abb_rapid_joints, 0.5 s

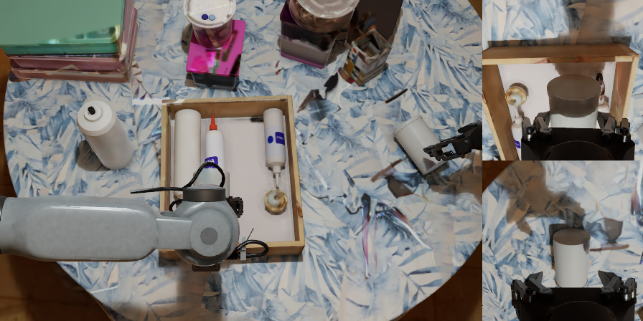R joints 57 26 -131 84 -88 22 15, 523 -436 107, 38 18 -91, -44 90 -1, 89. L joints -17 -59 77 -117 45 3 76, 402 42 135, 38 -1 -93, 3 100 0, 72. Camera 111 2 1066, 38 -2 -93, -5 -100 0
T_ROB_R: MoveAbsJ [57.3,25.7,-131.1,84.3,-88.4,21.8,14.6], vmax, fine, tool0;
T_ROB_R: g_MoveTo 88.7;
T_ROB_L: MoveAbsJ [-16.5,-58.7,77.2,-117.1,45.5,3.5,76.3], vmax, fine, tool0;
T_ROB_L: g_MoveTo 72.1;

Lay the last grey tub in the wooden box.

T_ROB_R: MoveAbsJ [41.2,34.4,-125.7,75.6,-82.0,14.6,13.5], vmax, fine, tool0;
T_ROB_R: g_MoveTo 88.5;
T_ROB_L: MoveAbsJ [-12.9,-61.7,84.4,-111.8,50.4,8.6,70.6], vmax, fine, tool0;
T_ROB_L: g_MoveTo 30.8;
